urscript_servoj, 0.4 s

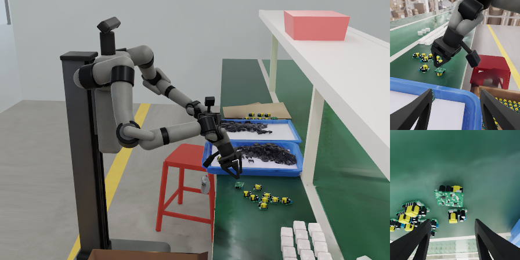R joints -15 35 -14 -106 -90 -56 -62, 532 -209 62, 46 -9 -88, 19 98 0, 48. L joints -9 59 -35 -113 41 -17 -42, 416 38 162, 23 -97 -5, -97 -23 1, 51. Camera 521 -1820 827, -9 94 -34, 100 10 0
servoj([-0.2583, 0.6026, -0.2455, -1.8521, -1.5785, -0.9688, -1.0861]) # right
rq_move(118) # right
servoj([-0.1549, 1.0292, -0.6186, -1.9701, 0.7106, -0.2993, -0.7367]) # left
rq_move(110) # left

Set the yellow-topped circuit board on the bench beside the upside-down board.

servoj([-0.2683, 0.6406, -0.2214, -1.9127, -1.4690, -0.9902, -1.1688]) # right
rq_move(116) # right
rq_move(109) # left
